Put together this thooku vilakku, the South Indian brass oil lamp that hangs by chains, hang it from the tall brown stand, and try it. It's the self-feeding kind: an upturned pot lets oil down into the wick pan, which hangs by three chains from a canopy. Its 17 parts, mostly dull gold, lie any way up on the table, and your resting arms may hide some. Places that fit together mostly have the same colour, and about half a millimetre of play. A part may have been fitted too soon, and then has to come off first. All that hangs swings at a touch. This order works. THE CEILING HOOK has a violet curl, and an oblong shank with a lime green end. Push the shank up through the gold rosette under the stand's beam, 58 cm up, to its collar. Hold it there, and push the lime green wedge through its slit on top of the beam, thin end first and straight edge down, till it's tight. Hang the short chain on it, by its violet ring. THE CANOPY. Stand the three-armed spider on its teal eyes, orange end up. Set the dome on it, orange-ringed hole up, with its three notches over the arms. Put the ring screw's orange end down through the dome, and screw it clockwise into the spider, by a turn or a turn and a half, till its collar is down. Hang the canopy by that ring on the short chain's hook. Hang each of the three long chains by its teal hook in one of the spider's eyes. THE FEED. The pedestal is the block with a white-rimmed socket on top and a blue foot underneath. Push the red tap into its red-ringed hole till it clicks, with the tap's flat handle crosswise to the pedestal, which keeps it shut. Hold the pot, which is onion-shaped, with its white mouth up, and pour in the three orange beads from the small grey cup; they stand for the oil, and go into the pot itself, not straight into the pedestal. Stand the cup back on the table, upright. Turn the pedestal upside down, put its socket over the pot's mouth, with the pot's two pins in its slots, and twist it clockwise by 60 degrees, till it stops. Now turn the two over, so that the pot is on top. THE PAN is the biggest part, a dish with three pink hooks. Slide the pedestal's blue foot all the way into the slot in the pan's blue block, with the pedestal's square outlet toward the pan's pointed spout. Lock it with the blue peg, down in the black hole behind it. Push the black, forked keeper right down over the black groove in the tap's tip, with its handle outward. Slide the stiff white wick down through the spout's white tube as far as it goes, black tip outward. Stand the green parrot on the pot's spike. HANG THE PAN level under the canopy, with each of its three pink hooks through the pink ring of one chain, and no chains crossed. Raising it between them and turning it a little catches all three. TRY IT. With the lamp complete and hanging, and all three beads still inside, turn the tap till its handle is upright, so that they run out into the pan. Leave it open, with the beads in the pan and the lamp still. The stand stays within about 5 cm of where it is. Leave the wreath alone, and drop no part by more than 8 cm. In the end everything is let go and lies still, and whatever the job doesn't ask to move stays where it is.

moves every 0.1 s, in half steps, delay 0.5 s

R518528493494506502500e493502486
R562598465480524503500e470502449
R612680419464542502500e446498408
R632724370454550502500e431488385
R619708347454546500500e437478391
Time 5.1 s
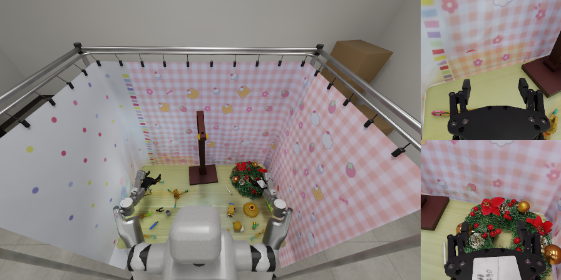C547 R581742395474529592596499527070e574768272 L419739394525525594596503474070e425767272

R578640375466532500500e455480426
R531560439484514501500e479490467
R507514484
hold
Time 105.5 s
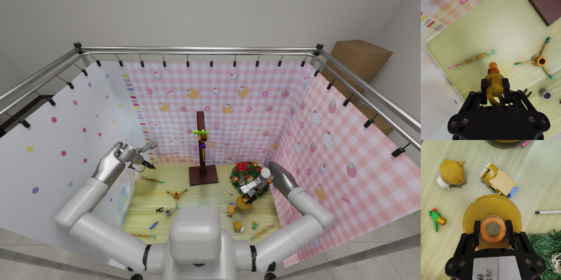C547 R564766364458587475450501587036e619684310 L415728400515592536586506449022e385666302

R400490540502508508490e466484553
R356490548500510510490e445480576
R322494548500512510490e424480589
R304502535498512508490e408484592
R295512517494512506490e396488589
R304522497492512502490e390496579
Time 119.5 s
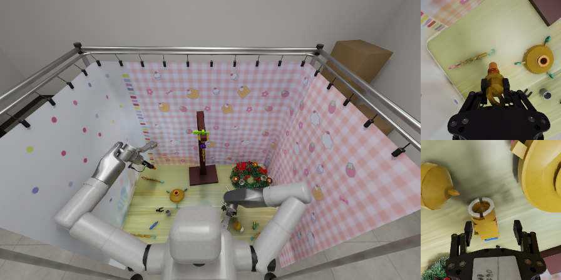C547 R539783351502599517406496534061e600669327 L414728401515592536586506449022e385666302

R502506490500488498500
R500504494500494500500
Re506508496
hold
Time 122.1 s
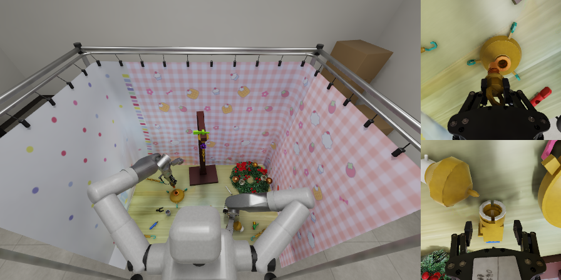C547 R542784349504598519402501518061e606677325 L447760386504600507585500448022e402663323

hold
hold
L500508498
L500512498
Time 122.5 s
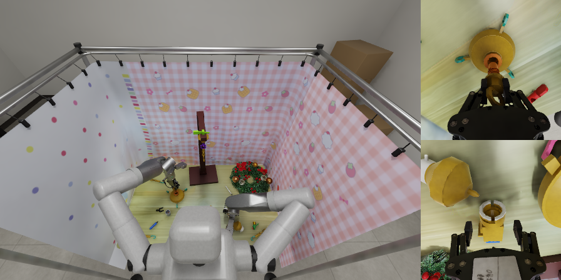C547 R542784349504598519402501518061e606677325 L449765382501600502585500447022e405664326

L500516498
L500512498
L498506498
hold
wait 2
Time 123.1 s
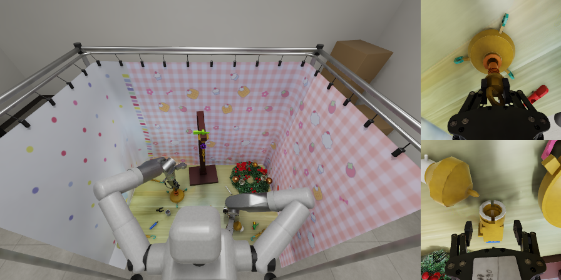C547 R542784349504598519402501518061e606677325 L450766382501600502585500447022e405665327

L500506500
L500512500
L500512500
L500512500
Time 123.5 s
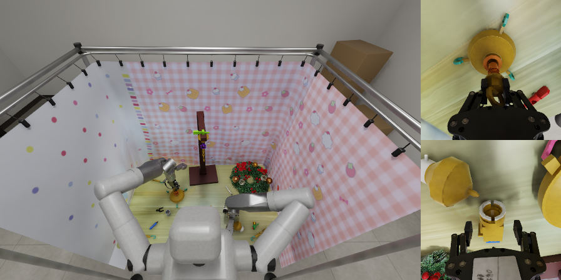C547 R542784349504598519402501518061e606677325 L449767382501600502585500447022e405665327

L500514500
L500514500
L500512500
L500512502e496518506
L500512502e494520506
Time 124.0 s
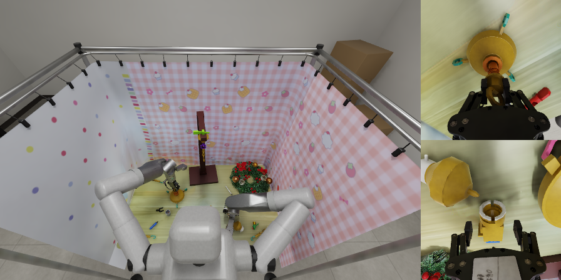C547 R542784349504598519402501518061e606677325 L449769382501600502585500447022e405666328

L500512500
L500512500
L500512502
L500514500
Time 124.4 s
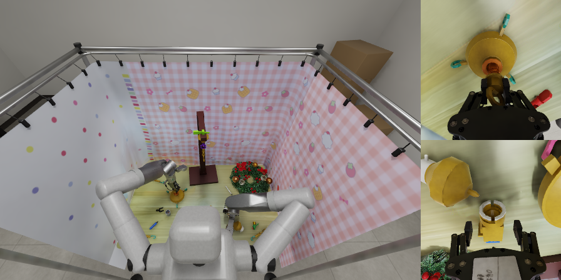C547 R542784349504598519402501518061e606677325 L449772382501600502585500447022e405667328

L500514500
L500512500
L500512500
L500514500
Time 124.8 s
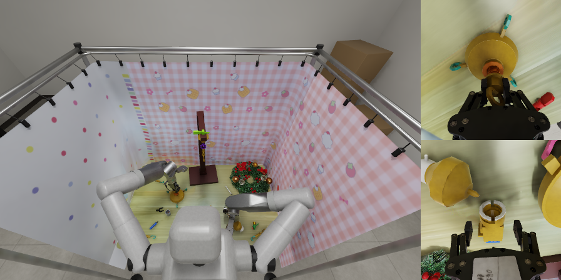C547 R542784349504598519402501518061e606677325 L449774382501600502585500447022e404670329

L502512500
L502512500e496518506
L500516500e496520506
L500500500
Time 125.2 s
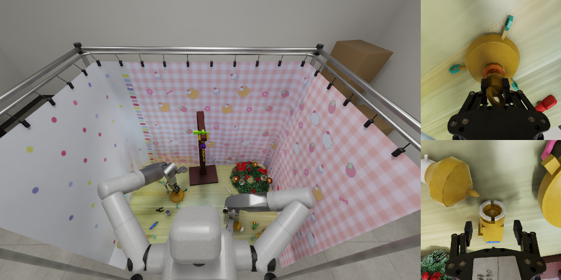C547 R542784349504598519402501518061e606677325 L449776382501600502585500447022e404671330

L500500500
L500500500
hold
hold
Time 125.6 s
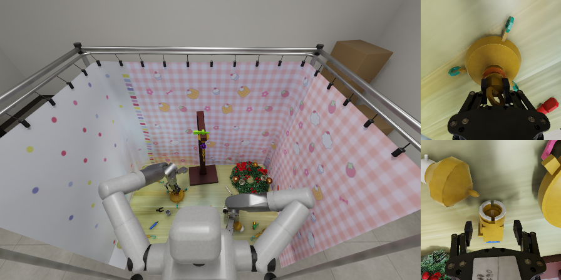C547 R542784349504598519402501518061e606677325 L450778383501600503585501447022e404673330

hold
L500500498502514500490
L500502498502526500490
L502506496498530500490
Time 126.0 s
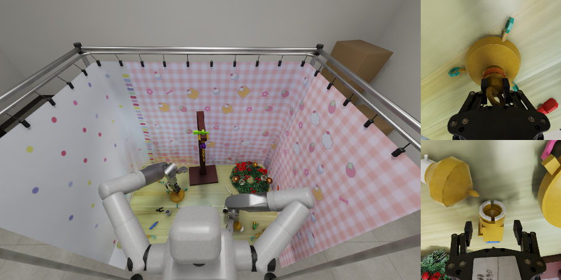C547 R542784349504598519402501518061e606677325 L450778383501600502585500447022e404674330

L504508496498530500490
L504508496498530500490e508490502
L502506494498532500490e514478503
L500504494500534500490
L500500492500536502490
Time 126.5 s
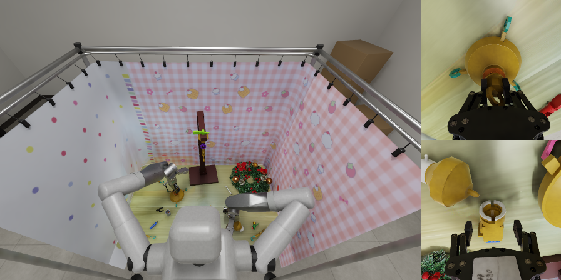C547 R542784349504598519402501518061e606677325 L449778383500600503577502437022e403675330

L500498494498538502490
L500500494498540502490
L498502498500542502490
L498504498502542502490e494506498
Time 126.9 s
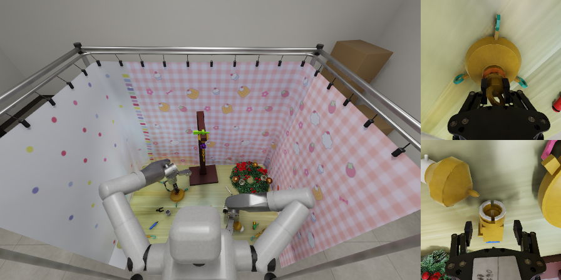C547 R542784349504598519402501518061e606677325 L450778384501600503561502421022e404674330

L498504498502546502490e488512497
L502504496498548500490
L500504496498554502490
L496504496500560502490e494506498
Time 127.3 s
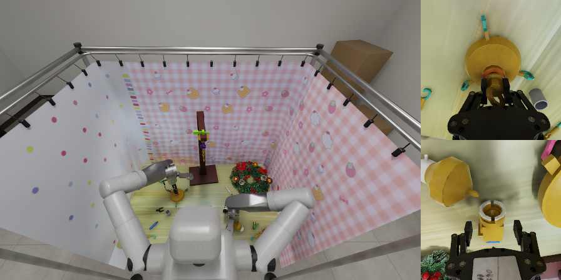C547 R542784349504598519402501518061e606677325 L450778383501600502536502407022e406670330

L494504496500562502490e486514497
L500504496500562500490
L500504496500562502490
L496502498500562504490
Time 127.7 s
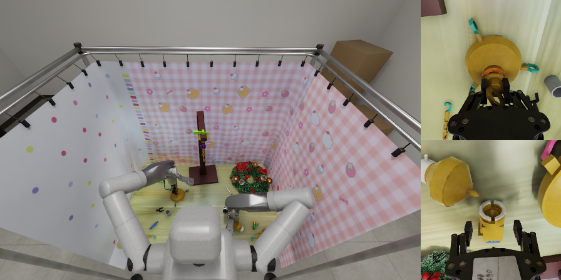C547 R542784349504598519402501518061e606677325 L450778383502600503501503400022e406670330

L500500500500500500490
L500500500500500500490
L502500500500518500490
L500500500500508500490
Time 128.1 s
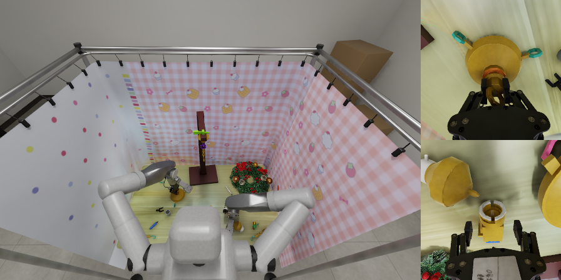C547 R542784349504598519402501518061e606677325 L450778383502600503455504411022e405670330

hold
hold
L498500500498512502490
L498502502494522504490
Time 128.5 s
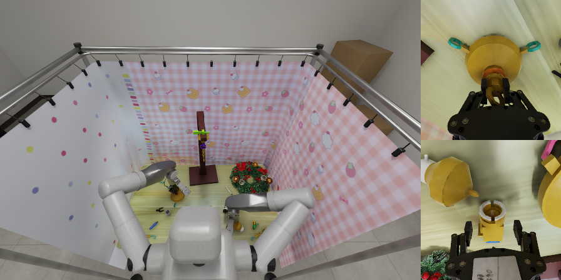C547 R542784349504598519402501518061e606677325 L450778383502600503442503419022e406670330

L500504502496538504490
L500506502500552502490e484530501
L500504500500556500490e474536499
L502504498498554498490
L502502498498556498490
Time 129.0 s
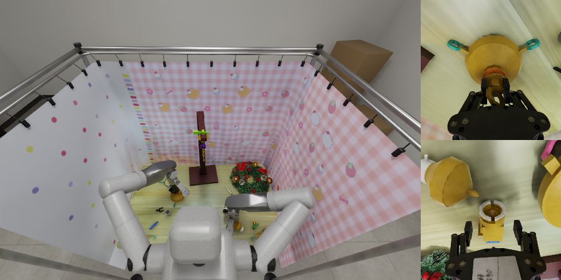C547 R542784349504598519402501518061e606677325 L450778383501600501435502424022e406670330

L502502498498556498490
L504502498500556498490e484526499
L504502498500556500490e482530499
L504502496498554498490
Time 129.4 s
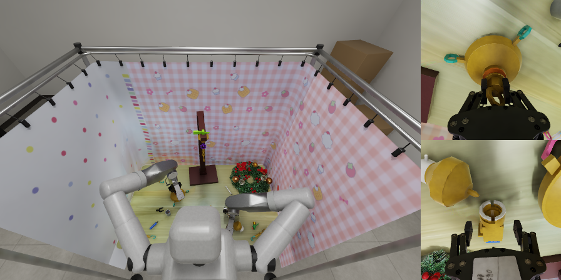C547 R542784349504598519402501518061e606677325 L450779384500600501412500453022e405674331

L504502496498556498490
L504504496498550498490
L504504498498544498490
L504504496498538498490
